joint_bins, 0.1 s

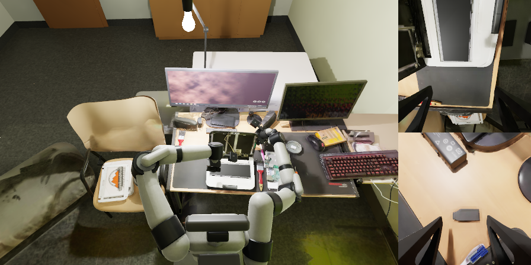R joints -29 39 -11 -82 0 37 -65, 596 -290 41, 37 46 -81, 77 -64 -1, 61. L joints -100 25 -84 -110 47 62 -41, 359 -24 167, 8 -1 -100, -99 9 -8, 84. Camera -130 43 1156, 57 0 -82, -2 -100 -1

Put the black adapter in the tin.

127 125 128 134 125 124 127 177 128 128 128 128 128 128 128 237
